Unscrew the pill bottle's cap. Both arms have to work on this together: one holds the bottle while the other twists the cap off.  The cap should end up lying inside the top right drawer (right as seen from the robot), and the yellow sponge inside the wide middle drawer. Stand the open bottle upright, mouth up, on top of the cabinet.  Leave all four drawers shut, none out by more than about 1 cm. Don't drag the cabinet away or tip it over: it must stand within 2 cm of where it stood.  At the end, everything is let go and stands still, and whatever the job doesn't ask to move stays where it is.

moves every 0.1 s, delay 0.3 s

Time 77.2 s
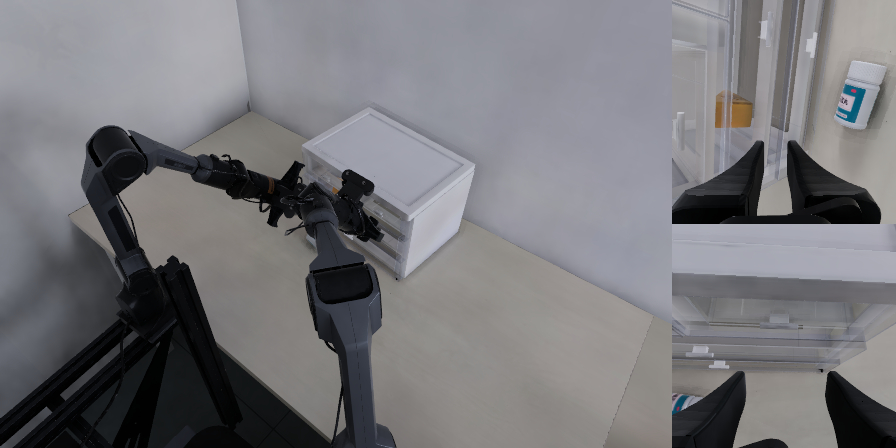C546 R525695438546576545571499430055 L487706469559566547459575448016

hold
hold
hold
hold
hold
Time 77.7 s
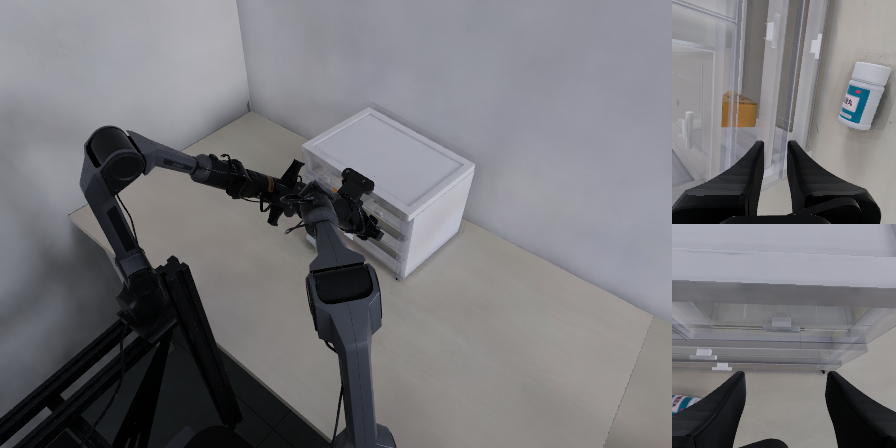C546 R525695438546576546571500430055 L487705469560564548460576448016

hold
R505496493 L502505498498500504537
R511493487 L504510497497500508537
R521488471 L507521491494501519524
R530483459501501500500 L510532485491502528505
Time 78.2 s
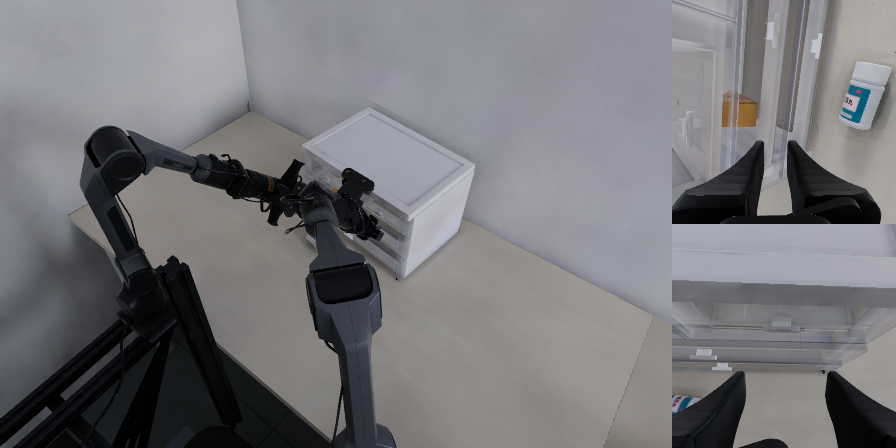C546 R525695438546576546571500430055 L487705469559564548460576448022

R527485461 L507537479490503535500
R521488469 L502537474490504537500
R511494484 L499529476491503530500
R505498493 L497521479493502523500
R502501498 L496513488496501514500
